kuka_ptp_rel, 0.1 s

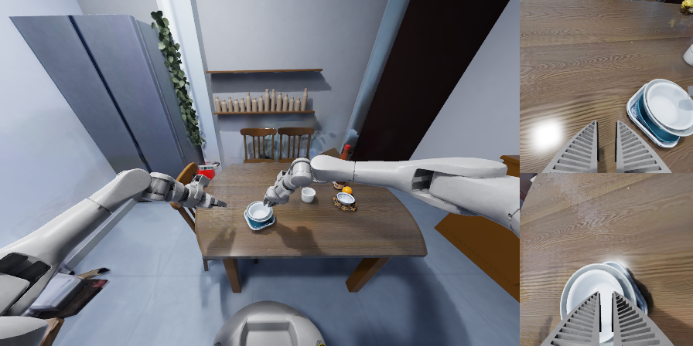R joints 26 -43 -95 -100 142 -14 -47, 599 -8 121, 38 33 -86, -5 -93 -37, 15. L joints 30 60 17 -107 -86 64 11, 581 223 140, 50 -38 -78, -35 -91 22, 24. Base. Camera 51 27 689, 83 0 -56, -1 -100 -2

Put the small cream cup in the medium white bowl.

R: PTP_REL {A1 0.00, A2 -0.01, A3 0.00, A4 -0.24, A5 0.00, A6 0.00, A7 -0.12}
R: GRIP(16.0)
L: GRIP(24.1)
